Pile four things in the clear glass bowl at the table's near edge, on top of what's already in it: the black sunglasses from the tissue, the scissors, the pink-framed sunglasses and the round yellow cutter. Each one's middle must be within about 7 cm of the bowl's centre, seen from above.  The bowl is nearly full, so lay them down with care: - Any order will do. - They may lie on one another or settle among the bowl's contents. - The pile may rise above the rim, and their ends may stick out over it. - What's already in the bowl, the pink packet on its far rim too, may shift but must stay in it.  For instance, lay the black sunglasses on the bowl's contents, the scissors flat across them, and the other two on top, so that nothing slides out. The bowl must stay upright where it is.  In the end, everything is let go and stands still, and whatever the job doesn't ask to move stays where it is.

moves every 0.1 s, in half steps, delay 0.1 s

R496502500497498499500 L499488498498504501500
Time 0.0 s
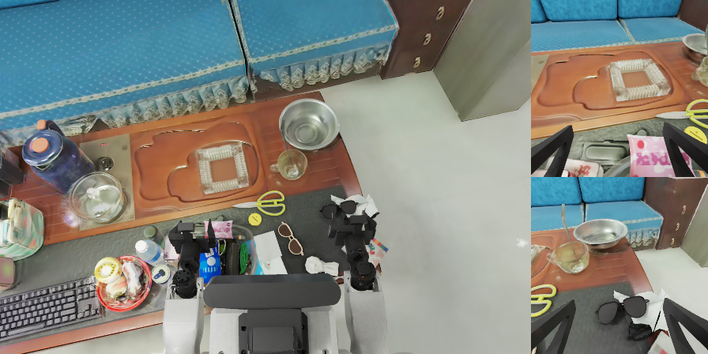C566 R556781350496533594600501504089e556775191 L437785344497537593600499503089e447774185

R493504500494494497500 L496474500497508502500
R485508502488488495500 L492446498495516503500
R481510504484486493500 L487426498493520504500
R487504505489488493500 L487432501498516504500
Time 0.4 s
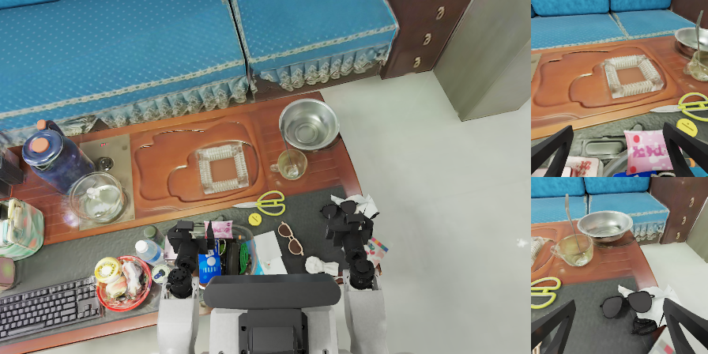C566 R554783350493538592600501507089e557775192 L438783343503542591600499497090e443774186

R484502504490486494500 L489432502498518504500
R480508502484484493500 L488432495493522504500
R479510503482484492500 L485424495491524505500
R490500506492490493500 L483436503499514505500
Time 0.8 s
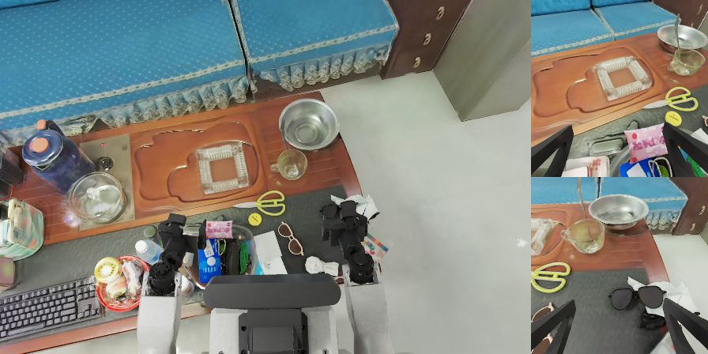C566 R548785350485549586598500518089e564777197 L436769341516548586598500482090e428774190

R487502505489488493500 L479446496496518505500e405482522
R478514501482484492500 L474450483490524503500e378466517
R477512504482482492500 L459448477490526506500e361454515
R485506511486484492500e555504547 L440448472491526512500e351434502
